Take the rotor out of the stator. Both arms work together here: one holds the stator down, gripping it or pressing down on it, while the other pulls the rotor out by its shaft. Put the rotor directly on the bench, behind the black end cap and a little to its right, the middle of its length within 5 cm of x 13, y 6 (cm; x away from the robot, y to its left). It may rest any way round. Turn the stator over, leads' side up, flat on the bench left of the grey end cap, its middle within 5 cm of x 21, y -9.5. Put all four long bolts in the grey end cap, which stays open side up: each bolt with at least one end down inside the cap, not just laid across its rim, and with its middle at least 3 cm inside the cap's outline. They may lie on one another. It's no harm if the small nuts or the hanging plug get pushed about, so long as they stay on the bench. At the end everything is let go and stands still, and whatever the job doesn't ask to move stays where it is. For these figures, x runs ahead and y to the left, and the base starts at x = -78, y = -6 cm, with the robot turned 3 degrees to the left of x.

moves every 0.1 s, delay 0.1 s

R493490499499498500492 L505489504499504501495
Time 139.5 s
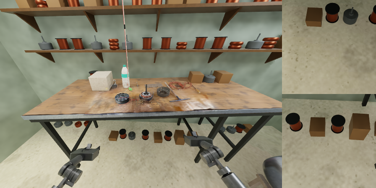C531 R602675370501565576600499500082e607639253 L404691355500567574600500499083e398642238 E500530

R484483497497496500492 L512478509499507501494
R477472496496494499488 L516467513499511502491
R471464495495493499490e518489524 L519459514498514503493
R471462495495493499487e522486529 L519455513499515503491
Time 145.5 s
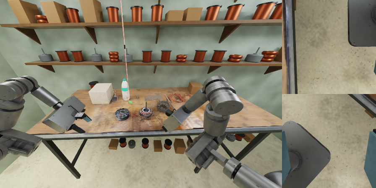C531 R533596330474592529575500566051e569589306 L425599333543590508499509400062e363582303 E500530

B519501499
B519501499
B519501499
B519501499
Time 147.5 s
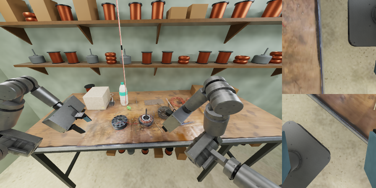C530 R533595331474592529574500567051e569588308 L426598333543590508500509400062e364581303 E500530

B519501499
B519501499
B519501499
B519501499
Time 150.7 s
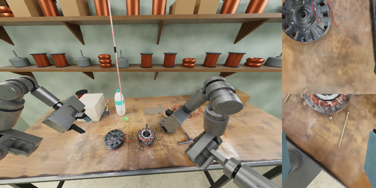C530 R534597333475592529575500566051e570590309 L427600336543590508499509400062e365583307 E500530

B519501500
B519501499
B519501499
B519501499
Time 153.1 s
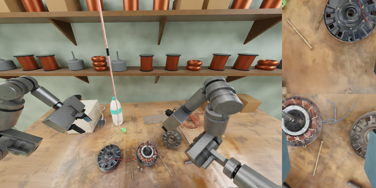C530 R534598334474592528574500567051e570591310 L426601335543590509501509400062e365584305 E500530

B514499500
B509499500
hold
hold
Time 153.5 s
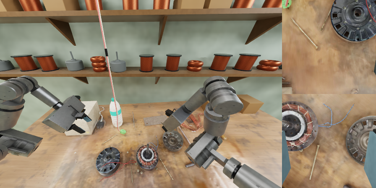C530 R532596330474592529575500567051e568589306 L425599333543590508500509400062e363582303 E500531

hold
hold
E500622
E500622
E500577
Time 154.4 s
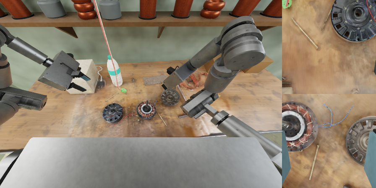C554 R527586331474592529574500567051e563579307 L420590332543590509501509400062e358573302 E500554

L512506500499502497500e503506500
L524513499497504493500e504513498
L534519497496506490500e505519496
L542523495496506487500e507525494
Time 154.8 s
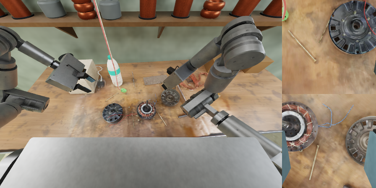C554 R527586331474592529574500567051e563579307 L427593332550587505497507400062e359577302 E500554

L549525493496506484500e508530492
L553526491496506483500e510532489
L554527489495504481500e511535486
L555526488495503480500e512537483
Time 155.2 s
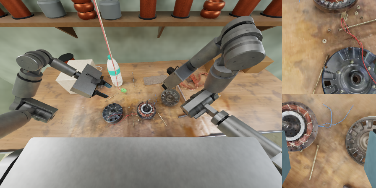C554 R527586331474592529574500567051e563579307 L450603330570571495490504401062e363589298 E500554

L554524488496501480500e512536481
L551523486497499480500e512535477
L546521487497497482500e512533475
L541520487497496483500e512531475
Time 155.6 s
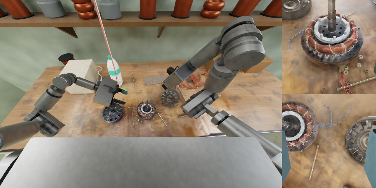C554 R527586331474592529574500567051e563579307 L473613325588546493490503400062e368604289 E500554

L536517488498495484500e511527474
L530515490498494487500e510523476
L524512491498494489500e509519478
L518510492499495491500e508515481
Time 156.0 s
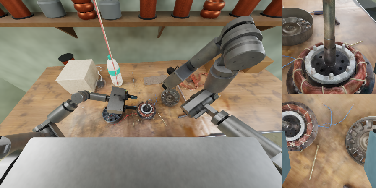C554 R527586331474592529574500567051e563579307 L488619322597525500499502400062e373615279 E500554

L512507495499496494500e506510486
L507504497499498497500e504506492
L502502499e501502497
L500500500
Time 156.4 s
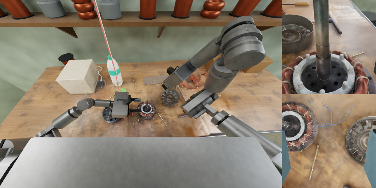C554 R527586331474592529574500567051e563579307 L492622320598517504504500400062e376620274 E500554

hold
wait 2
L513503501e511502502
L536507502e531506506
L540505500e534505506
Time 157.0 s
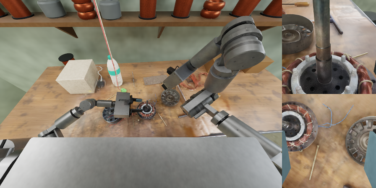C554 R527586331474592529574500567051e563579307 L497624320598517504504501400062e378620274 E500554

L521500499e518502503
L505498499
hold
hold
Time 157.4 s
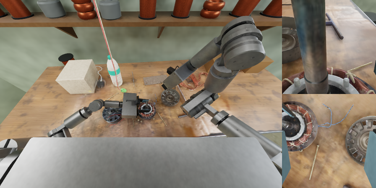C554 R527586331474592529574500567051e563579307 L505625320598517504504500400062e386622276 E500554

hold
R500500500e500500500
R499502500499503501500e501501500
R498505500497506503500e502504499
R498508500495509504500e503505499
R498510500493512505500e504506499
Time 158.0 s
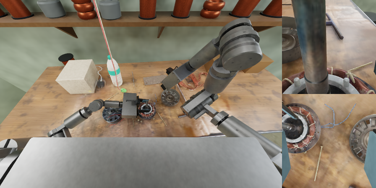C554 R526587330473592527578504562051e563580307 L505625320598517504504500400062e386622276 E500554

R498511500492513505500e505508498
R497513499491515506500e506509498
R496515499489518507500e507511497
R496517499487520507500e507512496
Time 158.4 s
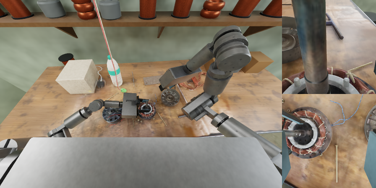C554 R524593330470593521589519542051e566584306 L505625320598517504504500400062e386622276 E500554

R496518498487521507500e508513496
R496519498486522507500e509514495
R496520498485523507500e509514494
R496520497485524506500e509515493
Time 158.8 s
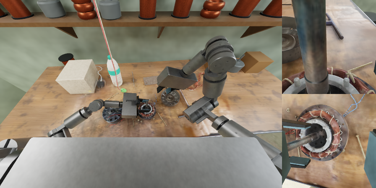C554 R522601330465593513594535505051e569590304 L505625320598517504504500400062e386622276 E500554

R497520497484524506500e509515493
R497520497483524506500e510515492
R497521496483524505500e510514492
R497521495483524504500e509514491
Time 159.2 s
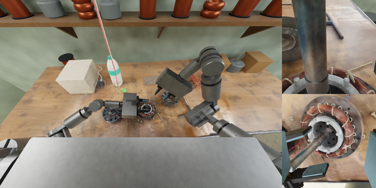C554 R521610328459591504583539461051e573596301 L505625320598517504504500400062e386622276 E500554

R498520495483524504500e509513491
R498519496483523503500e509513492
R498518496483522502500e508511492
R498516496485520502500e508511492
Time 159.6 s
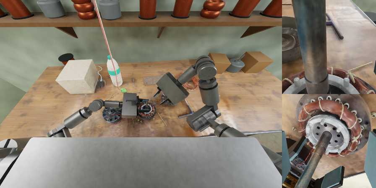C554 R519618327453588496559528425051e577602297 L505625320598517504504500400062e386622276 E500554

R499516496486518502500e508510492
R500514496487517501500e507509492
R500512496488515501500e505508493
R499510497490512501500e505506494
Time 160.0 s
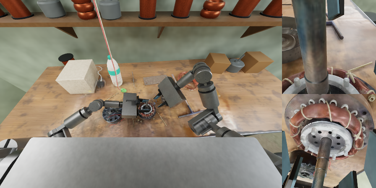C554 R519624325449586491535512407051e580606294 L505625320598517504504500400062e386622276 E500554

R499508498492510500500e504505496
R500506498495507500500e503503496
R500503498497503500500e502502497
Re500500499
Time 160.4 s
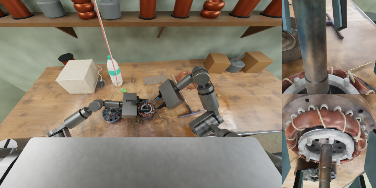C554 R518628324447584489522502403051e582608292 L505625320598517504504500400062e386622276 E500554

hold
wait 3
R496509500e500504495
R487527500e498510488
R487530498e497511487
